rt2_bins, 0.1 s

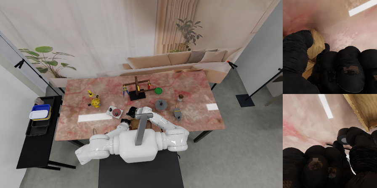R 362 56 71, -23 25 -94, -77 -64 2, 21, tips 14 -129 197, 9 -164 196, 8 -122 129, 21 -120 123, 32 -118 111. L 276 100 21, -18 -26 -95, 95 22 -24, 22, tips -5 124 188, -7 163 190, -1 122 125, 9 123 120, 18 125 100. Camera -197 -17 1426, 50 -3 -86, -9 -100 -2

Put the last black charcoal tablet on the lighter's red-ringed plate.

0 133 136 129 128 128 129 248 128 128 128 128 128 128 128 128 128 128 128 128 128 128 128 128 128 128 128 128 128 241 128 128 128 128 128 128 128 128 128 128 128 128 128 128 128
